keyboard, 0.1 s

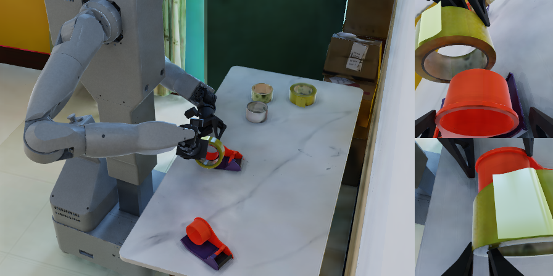R -41 1313 1585, 11 81 57, 98 1 -20, 15. L 1 1348 1696, 4 29 -96, -77 62 16, 88. Base. Head 0 54. Camera 1408, 0 62 79, 100 0 0

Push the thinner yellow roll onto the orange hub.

R> x15 L> d1 r1 s1
